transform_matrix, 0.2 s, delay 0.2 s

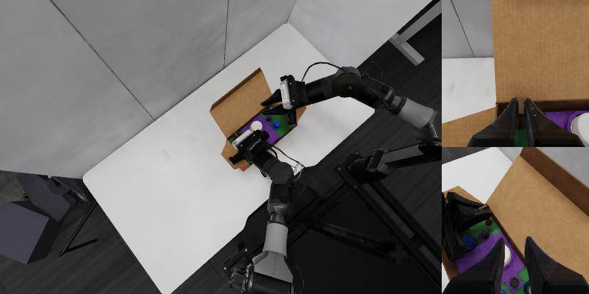R 386 -67 314, 42 65 -64, 84 -54 1, 22. L 385 44 239, 82 -1 -58, 0 -100 1, 8. Camera 280 197 948, 15 -13 -98, -62 -78 1
right matrix: 0.333 0.844 0.420 0.386 0.541 -0.537 0.648 -0.067 0.772 0.011 -0.635 0.314; gripper: 0.022
left matrix: 0.577 -0.004 0.817 0.385 0.002 -1.000 -0.006 0.044 0.817 0.006 -0.577 0.239; gripper: 0.008

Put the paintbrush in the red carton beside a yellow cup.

right matrix: 0.333 0.844 0.421 0.386 0.540 -0.537 0.648 -0.067 0.773 0.011 -0.634 0.314
left matrix: 0.579 -0.003 0.815 0.385 0.002 -1.000 -0.004 0.045 0.815 0.004 -0.579 0.227; gripper: 0.000
